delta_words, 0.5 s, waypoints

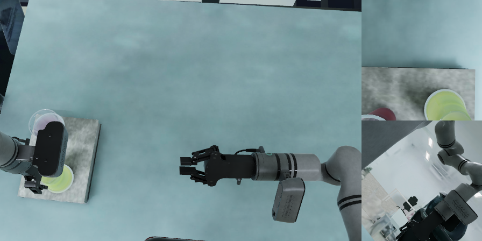R 12 721 135, -100 -8 0, 6 -77 64, 19. L -309 817 140, 1 100 0, -7 0 -100, 63. Camera 963, 0 95 31, 100 0 0

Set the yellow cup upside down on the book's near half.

R right 0 tipaway 0 open 1 L left 1 up 29 away 1 tipaway 0 open 1
